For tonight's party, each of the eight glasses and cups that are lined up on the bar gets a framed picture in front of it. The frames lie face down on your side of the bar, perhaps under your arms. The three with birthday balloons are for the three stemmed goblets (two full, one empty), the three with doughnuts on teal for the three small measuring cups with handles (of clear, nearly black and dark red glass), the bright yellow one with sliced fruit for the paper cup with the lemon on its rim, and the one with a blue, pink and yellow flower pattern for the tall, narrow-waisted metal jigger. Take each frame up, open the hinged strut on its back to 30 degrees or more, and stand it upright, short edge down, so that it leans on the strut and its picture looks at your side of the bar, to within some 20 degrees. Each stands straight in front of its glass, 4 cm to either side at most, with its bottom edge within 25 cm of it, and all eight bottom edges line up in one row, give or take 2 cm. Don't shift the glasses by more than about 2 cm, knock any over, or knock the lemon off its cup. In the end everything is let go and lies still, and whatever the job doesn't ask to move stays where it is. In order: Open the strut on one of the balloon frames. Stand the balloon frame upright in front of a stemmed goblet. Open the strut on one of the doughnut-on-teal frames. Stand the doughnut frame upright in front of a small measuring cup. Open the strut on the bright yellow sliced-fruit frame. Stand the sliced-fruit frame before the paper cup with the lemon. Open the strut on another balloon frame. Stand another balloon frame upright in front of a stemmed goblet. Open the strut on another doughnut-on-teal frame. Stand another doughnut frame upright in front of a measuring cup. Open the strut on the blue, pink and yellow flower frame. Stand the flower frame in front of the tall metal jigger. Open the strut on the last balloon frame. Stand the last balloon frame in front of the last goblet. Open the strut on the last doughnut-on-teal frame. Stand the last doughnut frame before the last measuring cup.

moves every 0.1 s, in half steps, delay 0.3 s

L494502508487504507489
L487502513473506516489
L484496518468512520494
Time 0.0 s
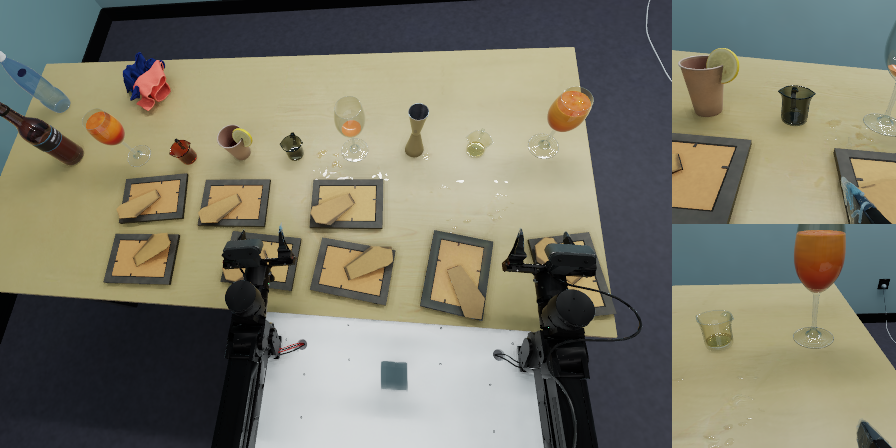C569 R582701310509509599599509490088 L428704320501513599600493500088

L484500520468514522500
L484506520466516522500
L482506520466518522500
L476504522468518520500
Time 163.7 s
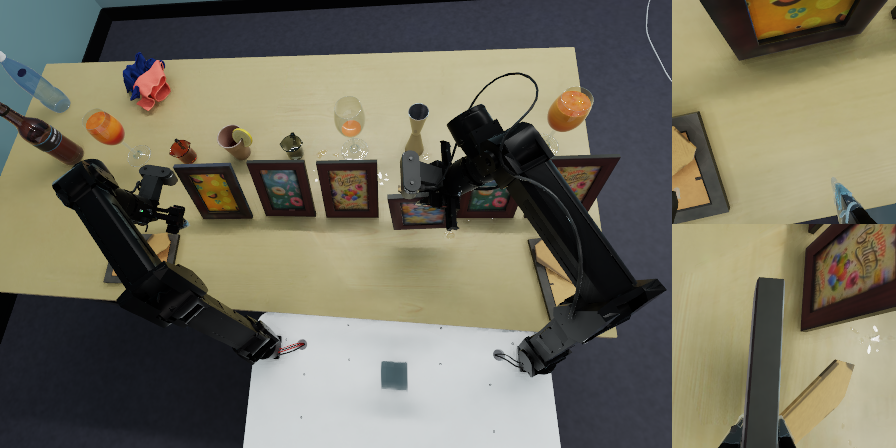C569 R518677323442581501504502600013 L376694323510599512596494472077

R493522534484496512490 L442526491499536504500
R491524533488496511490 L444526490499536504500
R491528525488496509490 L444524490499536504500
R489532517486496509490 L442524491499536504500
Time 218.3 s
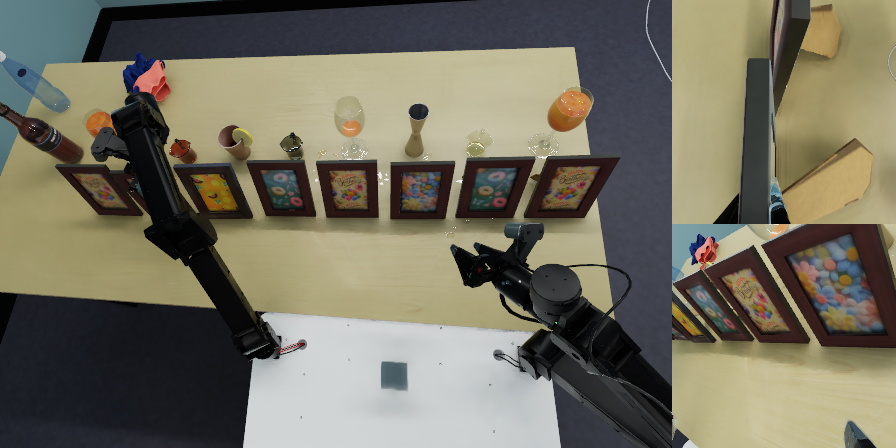C569 R537679298441536572569568523076 L350694353435575488505520598013

L503508495
L503508495
L503508495
L503508495
L503508495
L503508495
L503508495
L503508495
L503508497
L503508497
L503504497497500495540
L503500497497500495540
L502482508505502505530
L501452524516502517510
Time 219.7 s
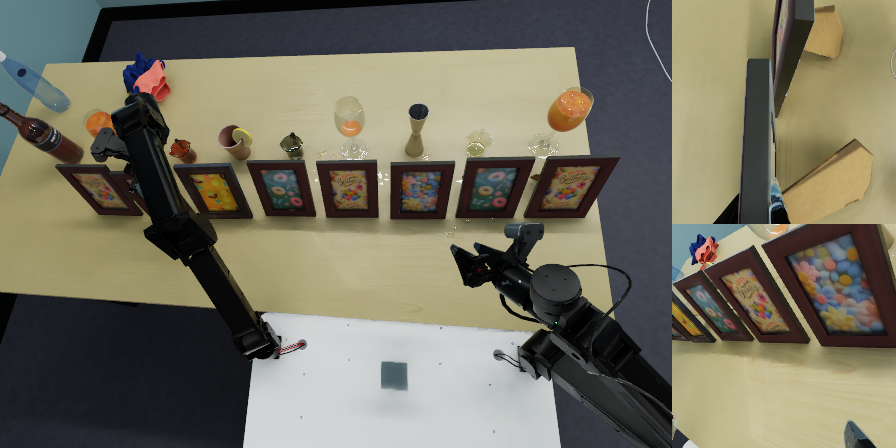C569 R537679298441536572569568523076 L350695353436576486505522597017

L498428529523502521500
L496412530526502525500
L496404526527500529500
L495398524529500530500
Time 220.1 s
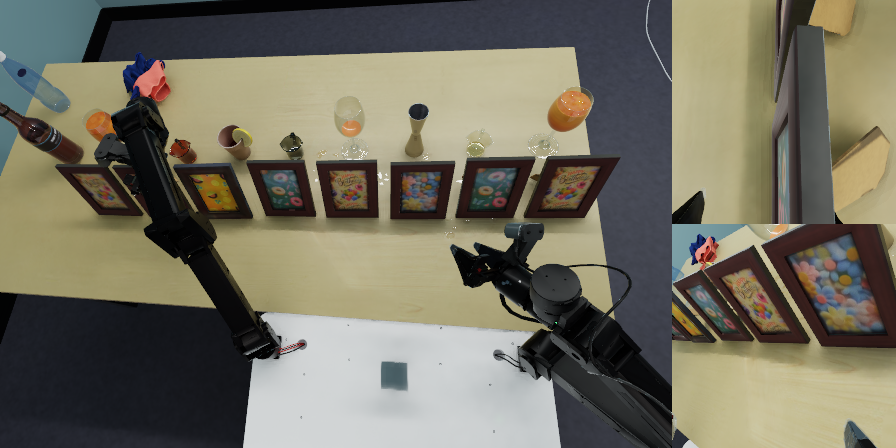C569 R537679298441536572569568523076 L350697352440578485506523597052

L506402515529504526500
L519406510525510521500
L538426497517522512500
L554444486510530506500
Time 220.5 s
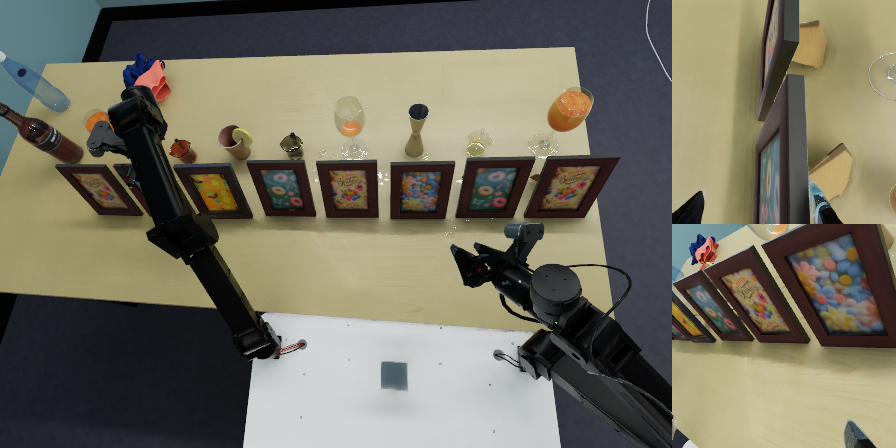C569 R537679298441536572569568523076 L351688356433574494505513599052

L562458484507536503500
L560464484506536501500
L560470484506538501500
L560474482506538501500
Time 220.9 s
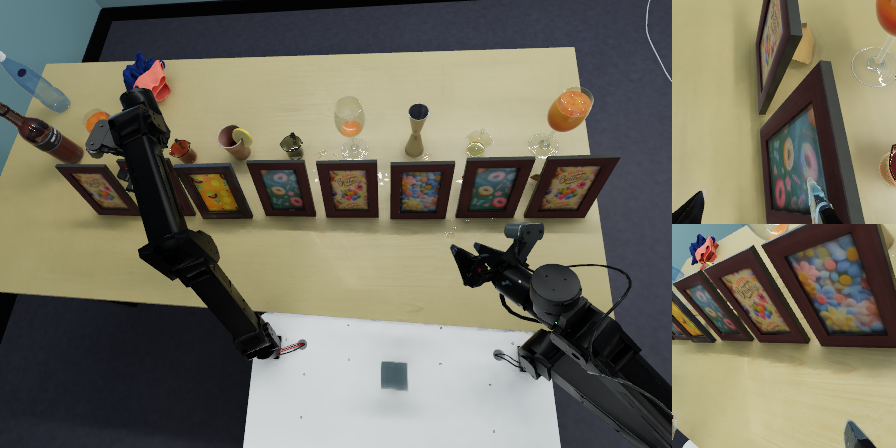C569 R537679298441536572569568523076 L359681351434575505518510598052

L558478483508538500500
L558482485509536502500
L558486485509536502500
L558486487509538502500
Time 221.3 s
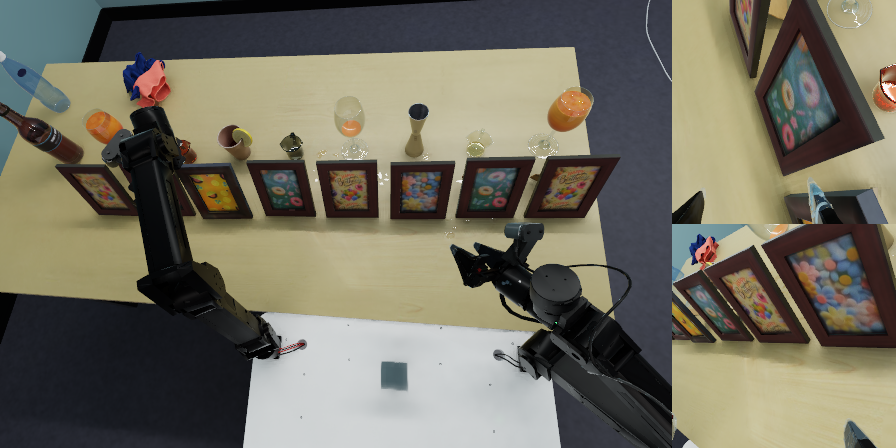C569 R537679298441536572569568523076 L371682343441579517540511591052

L556488485509538502500
L556490485509538502500
L556492485509538502500
L557492487509538502500
